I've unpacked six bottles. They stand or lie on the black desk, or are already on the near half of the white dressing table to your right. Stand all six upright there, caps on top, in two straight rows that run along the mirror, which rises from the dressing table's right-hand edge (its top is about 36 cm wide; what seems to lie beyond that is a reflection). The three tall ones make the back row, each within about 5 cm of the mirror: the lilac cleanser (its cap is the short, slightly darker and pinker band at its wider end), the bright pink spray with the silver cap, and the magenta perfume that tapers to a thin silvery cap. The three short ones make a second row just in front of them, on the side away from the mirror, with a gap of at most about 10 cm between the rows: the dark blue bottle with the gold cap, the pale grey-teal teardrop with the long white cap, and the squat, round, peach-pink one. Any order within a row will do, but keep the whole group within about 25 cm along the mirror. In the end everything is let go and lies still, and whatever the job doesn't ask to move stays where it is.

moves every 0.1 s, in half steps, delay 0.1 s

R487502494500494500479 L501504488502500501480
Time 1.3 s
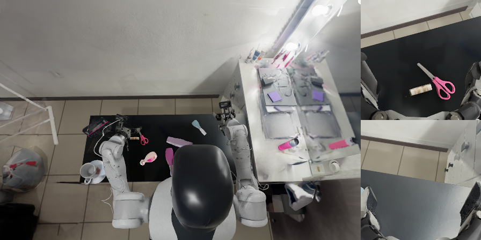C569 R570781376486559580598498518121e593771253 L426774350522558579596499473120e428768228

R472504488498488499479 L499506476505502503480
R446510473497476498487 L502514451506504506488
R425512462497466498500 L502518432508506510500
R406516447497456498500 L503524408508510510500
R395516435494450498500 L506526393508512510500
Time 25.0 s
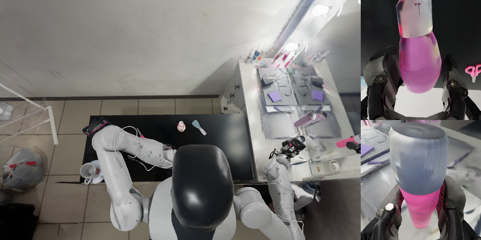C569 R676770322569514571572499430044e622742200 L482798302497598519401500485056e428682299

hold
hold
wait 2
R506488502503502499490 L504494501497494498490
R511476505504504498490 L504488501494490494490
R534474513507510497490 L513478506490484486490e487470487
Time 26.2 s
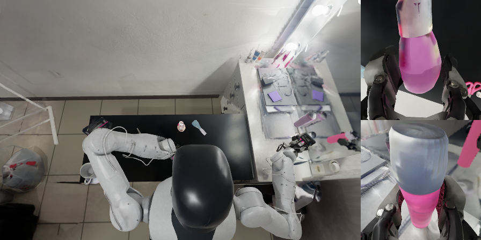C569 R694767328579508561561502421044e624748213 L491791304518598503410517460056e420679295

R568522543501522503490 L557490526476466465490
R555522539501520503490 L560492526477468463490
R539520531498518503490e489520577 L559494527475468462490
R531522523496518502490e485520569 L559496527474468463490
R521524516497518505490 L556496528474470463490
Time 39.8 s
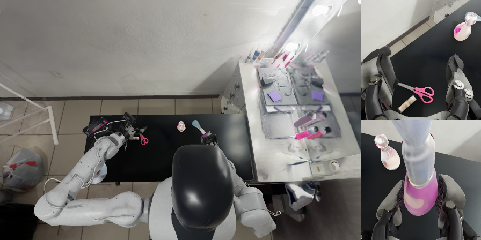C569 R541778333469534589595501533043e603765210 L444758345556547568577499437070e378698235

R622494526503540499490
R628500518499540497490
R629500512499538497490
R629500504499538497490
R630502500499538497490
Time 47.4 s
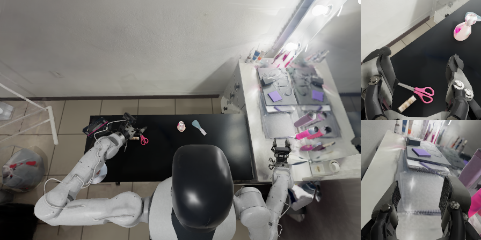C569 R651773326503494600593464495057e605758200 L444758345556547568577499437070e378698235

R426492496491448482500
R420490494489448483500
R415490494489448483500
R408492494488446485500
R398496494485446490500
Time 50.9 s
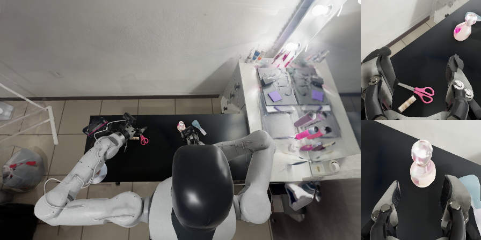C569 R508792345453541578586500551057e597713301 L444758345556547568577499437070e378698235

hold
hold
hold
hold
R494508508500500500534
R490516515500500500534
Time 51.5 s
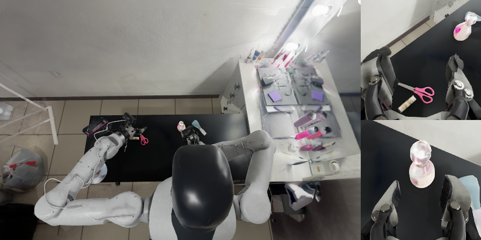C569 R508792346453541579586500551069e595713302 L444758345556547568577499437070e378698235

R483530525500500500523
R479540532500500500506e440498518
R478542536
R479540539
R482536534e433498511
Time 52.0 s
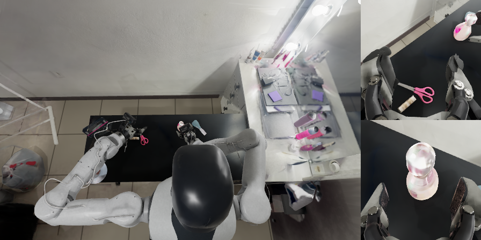C569 R503800353453541578586501551091e586714305 L444758345556547568577499437070e378698235

R482534527e432496508
R488522521
R493512514
R498508506
R498506499e483494501
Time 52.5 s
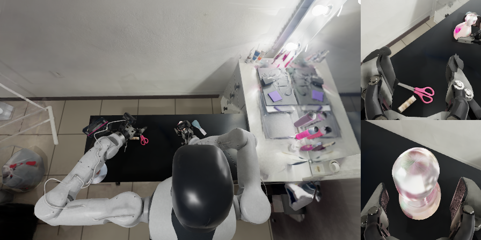C569 R500806359453540579586500551091e574714306 L444758345556547568577499437070e378698235

R501504498e486492500
hold
hold
hold
hold
R500500500500500500460
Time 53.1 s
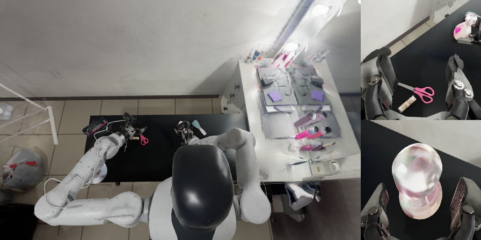C569 R500806359453541579586500551091e573713306 L444758345556547568577499437070e378698235

R500500500500500500460
R500500500500500500460
R500500500500500500460
R500500500500500500460
R500500500500500500460
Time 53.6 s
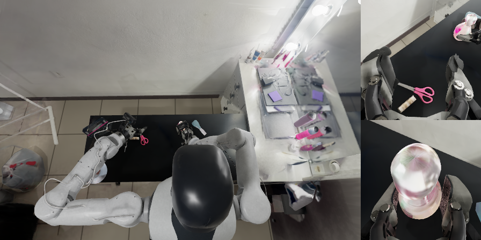C569 R500806359453541579586500551059e573713306 L444758345556547568577499437070e378698235

R500500500500500500460
R500478500
R500456500
R496422502
R496402502e506412499
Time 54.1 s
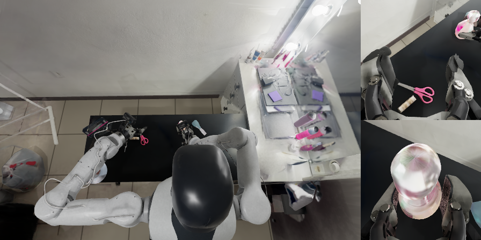C569 R500800358454542578586500551059e574707306 L444758345556547568577499437070e378698235

R496432502e498438499
R496472502
hold
hold
hold
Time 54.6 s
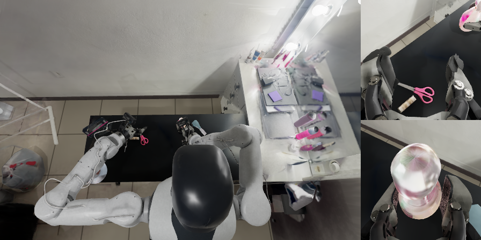C569 R500791359454541579586500551059e575697306 L444758345556547568577499437070e378698235

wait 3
R502484501
R503470502502502501490
R522452507502508504490
R538442511502512504490
R567444518503516502490
R585452521503518502490
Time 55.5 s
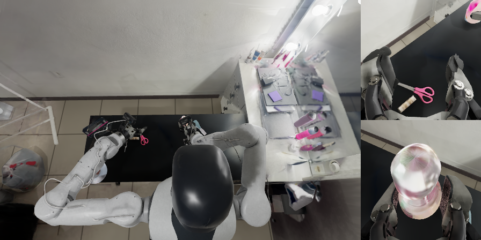C569 R506782360457539581589501546059e580692305 L444758345556547568577499437070e378698235

R611468521502522501490
R627478522500524500490
R634488522500524500490
R633492521500524500490
R632496518501524498490
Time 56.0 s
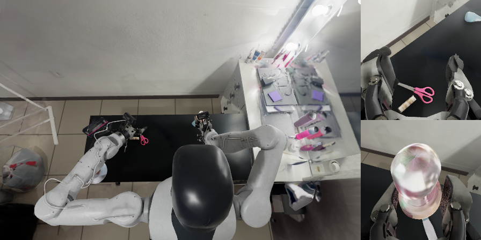C569 R534775365473538588596501528059e597686299 L444758345556547568577499437070e378698235

R633498517501524498490e575504463
R633502514501524498490e575510459
R635504513501526498490
R635504511501526498490
R636502512501524498490
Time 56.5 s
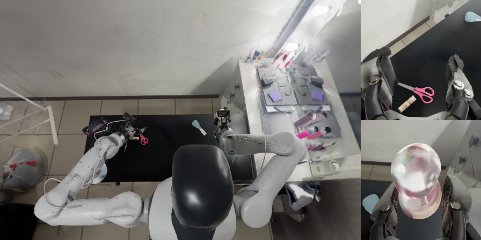C569 R571776369495538592600500506059e615686289 L444758345556547568577499437070e378698235

R636502509501524498490
R636502509504526498490e557516451
R635502506504526498490e555522450
R639504504503526499490
R636504502501524498490
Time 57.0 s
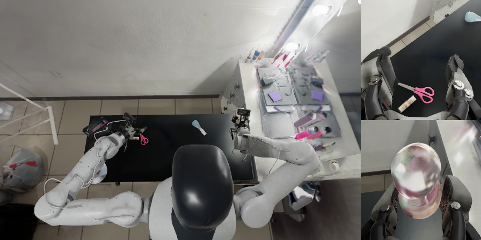C569 R601777370513537592599499487059e626688279 L444758345556547568577499437070e378698235

R637502500502524497490
R636500497504524498490e534518456
R638500496504524498490e535522454
R640502492503526499490
R635502492501524498490
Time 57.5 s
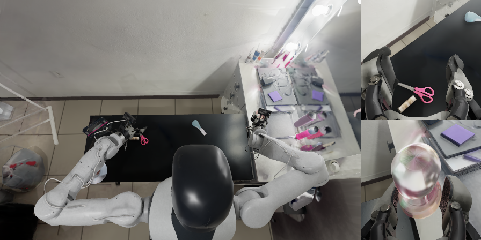C569 R637778370533535588594499465059e634692269 L444758345556547568577499437070e378698235

R636502487501524498490
R637504486501524498490
R636510483500524500490e516528477
R634516479500524500490e513532480
R620528474499522502490
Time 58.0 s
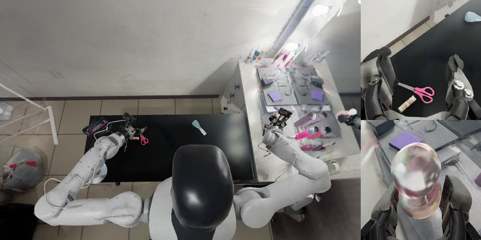C569 R671780366550535579585500447059e636696265 L444758345556547568577499437070e378698235

R605536476496518502490
R575548481493514503490
R553554485493512503490
R526554491493506503490
R513550492494504501490
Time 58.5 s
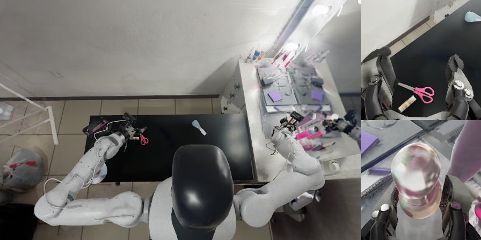C569 R687791362558540572578500437059e635703268 L444758345556547568577499437070e378698235

R506542494
R504534498
R504524498
R504518498
R504512498
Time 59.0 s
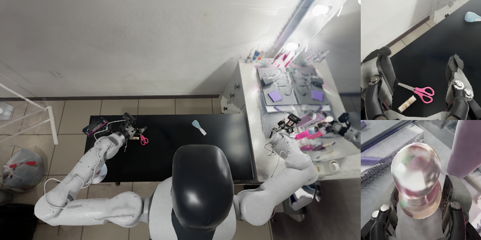C569 R688799362558541571577500437059e633708273 L444758345556547568577499437070e378698235

R504510498e488500518
R503504499e489498517
hold
R505502496
R504502498
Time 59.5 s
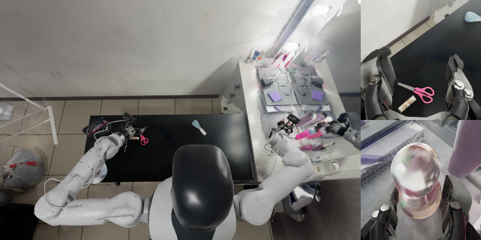C569 R688800362558540571577500437059e631708275 L444758345556547568577499437070e378698235

R504502498
R502502497
R502502497
hold
R501500498500500500516
R501500498500500500516
R501500498500500500513
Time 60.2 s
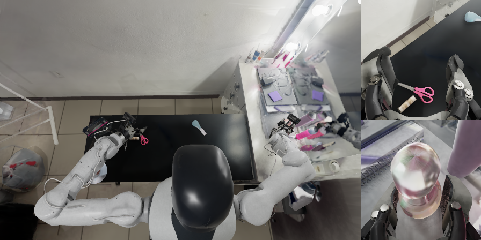C569 R688800362558540571577500437070e631708275 L444758345556547568577499437070e378698235

hold
hold
hold
R493490493
R485478483
R476464472
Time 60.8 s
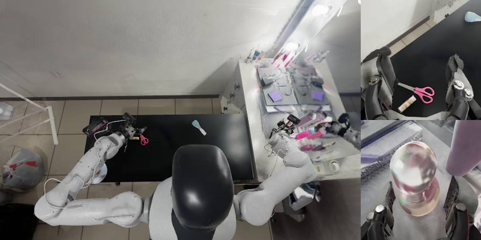C569 R687798361558540571577499437073e632707273 L444758345556547568577499437070e378698235

R466452465501502503500
R456460468497508512500
R451472477493512517500
R424484481489510524500
R399494478483510532500
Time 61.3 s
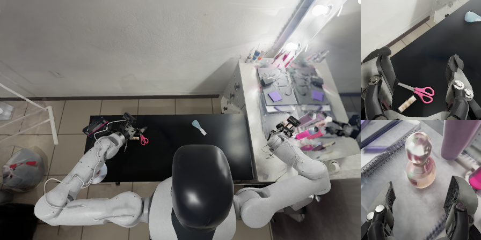C569 R676791351559551563572502431073e638696262 L444758345556547568577499437070e378698235

R379500479480508537500
R369502480479504539500
R366506478479502539500e504488483
R367506476479502539500e500492493
R366506473479500539500
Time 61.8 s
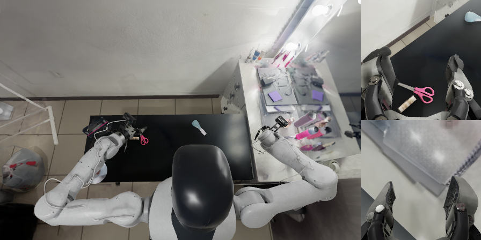C569 R647794344542578547566510426073e639691257 L444758345556547568577499437070e378698235

R367504472479498539500
R368502467480500537500
R371500467478500536500
R370502461477498535500e481472533
R374500459478500533500e477470538
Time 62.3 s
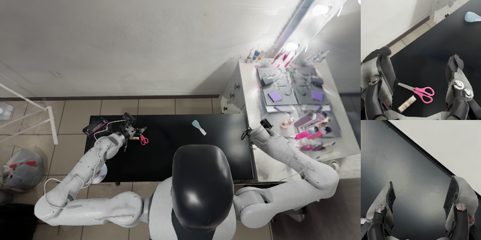C569 R613796334511595529560517422073e637689260 L444758345556547568577499437070e378698235

R374498455476500532500
R372498453475500534500
R375496450472502532500
R377494447471502529500e465480549
R378496445469502528500e458478556
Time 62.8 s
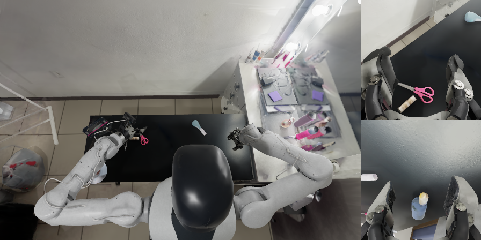C569 R577795321479598504552514416073e631685270 L444758345556547568577499437070e378698235

R382500443468502527500
R400512448468504522500
R416520456473504518500
R443524469481504511500e464510543
R463522480486502507500e469504535
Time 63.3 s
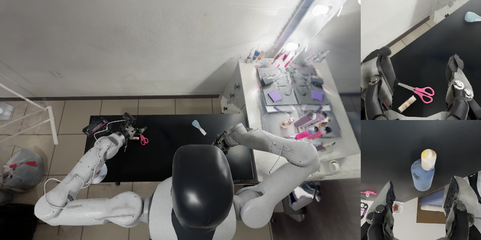C569 R554796309462591483547503412073e623685281 L444758345556547568577499437070e378698235

R485514490493500503500
R496506495
hold
hold
R492508494500500500510
R484516492500500500510
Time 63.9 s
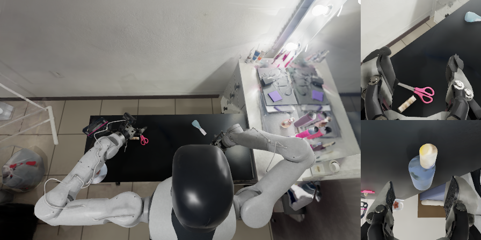C569 R551799307460589480546501411074e619686285 L444758345556547568577499437070e378698235

R472528484500500500507
R463536480
R458540472
R458540472
R463536476
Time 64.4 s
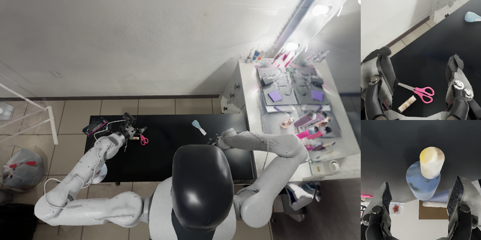C569 R543808303459589481545501411083e615691291 L444758345556547568577499437070e378698235

R467532478
R477524487
R484516492
R493506500e484498509
Re488494507
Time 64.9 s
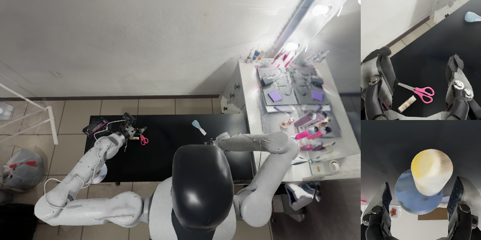C569 R538813300459589480546501411083e611695295 L444758345556547568577499437070e378698235

hold
hold
hold
hold
R499500502500500500460
R500500500500500500460
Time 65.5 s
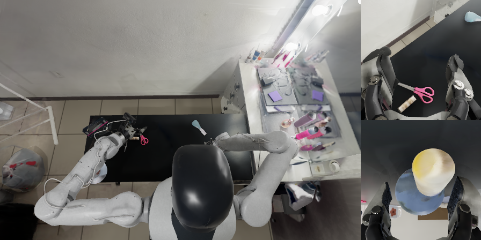C569 R538813300460589480546501411077e609694295 L444758345556547568577499437070e378698235

R500500500500500500460
R498500499500500500460
R498500499500500500460
R500500500500500500460
R501478498
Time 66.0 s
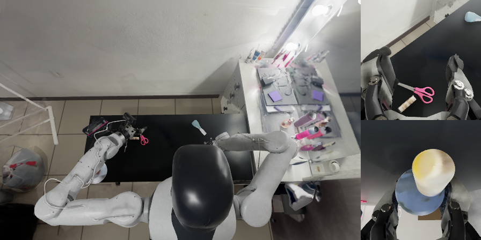C569 R537813300459589480546501411056e610692294 L444758345556547568577499437070e378698235

R501456498
R497426501
R499408502
R498438503
R497478505
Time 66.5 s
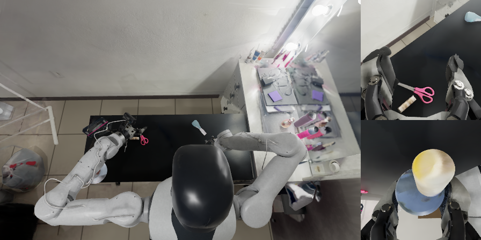C569 R538799300460589479546500411056e613685291 L444758345556547568577499437070e378698235

hold
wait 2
R502484501501498498490
R506470502503496495490
R526456512509494489490
R543450519514492483490
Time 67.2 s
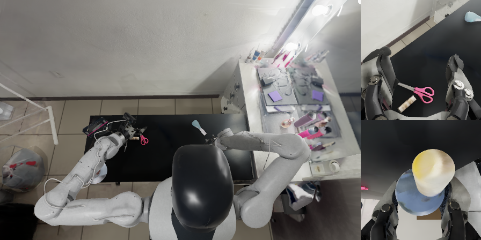C569 R540793301464591481548501412056e614679287 L444758345556547568577499437070e378698235

R572456529518494476490
R594466536521496473490
R614478542521498468490
R623484543521498466490
R626490541519500467490e502462465
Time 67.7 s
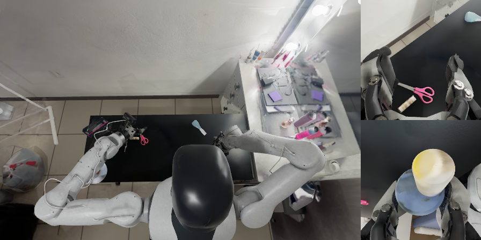C569 R562786309487599495552502415056e617669278 L444758345556547568577499437070e378698235

R625492540519500467490e498466470
R629492538518500466490
R629494538517500468490
R630494536517502468490
R631492537518502469490e497486486
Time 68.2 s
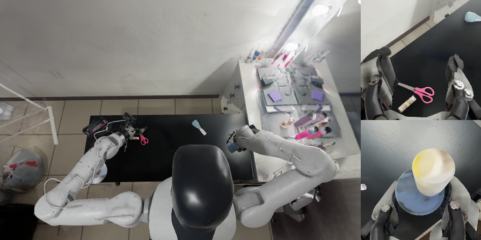C569 R594785318516598511554500416056e618664271 L444758345556547568577499437070e378698235

R631490534518502469490e498488489
R635488532517502468490
R633488531517502471490
R633488531517500471490
R634486527518500469490
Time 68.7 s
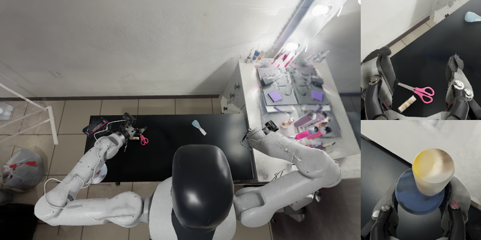C569 R631782328544586527554499416056e620663268 L444758345556547568577499437070e378698235

R633486524517500471490
R634490519516500472490
R637488522517498471490e535536487
R638492517517496471490e540544486
R634498515519496472490
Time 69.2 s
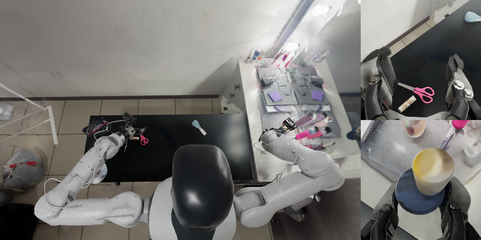C569 R660779335561568541556500417056e625668266 L444758345556547568577499437070e378698235

R621508513516494472490
R609518510514492476490
R580532506511490483490e532566495
R558542503509490487490e530568491
R529544503507492493490
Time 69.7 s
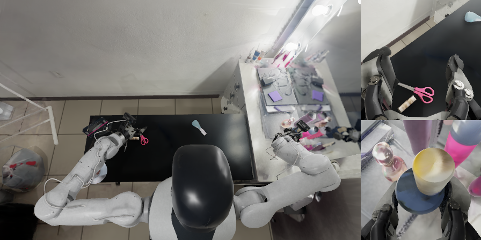C569 R686783339568549554563499422056e632681266 L444758345556547568577499437070e378698235

R516542501505494496490
R506536502
R506530499
R503520502
R503516502
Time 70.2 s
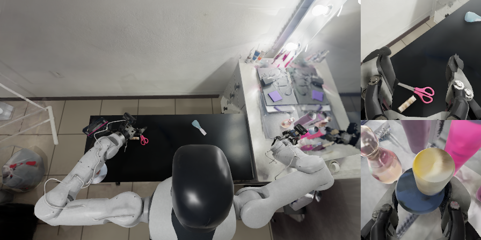C569 R688792339567546558565501424056e635691267 L444758345556547568577499437070e378698235

R503510502
R504508501
R503502502
hold
hold
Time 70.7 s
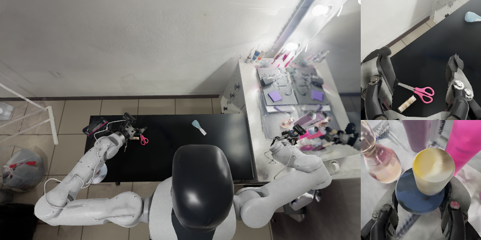C569 R689794340567545559565501424056e635694268 L444758345556547568577499437070e378698235

hold
R501500498498500499516
R501500498498500499516
R501500498500500500513
hold
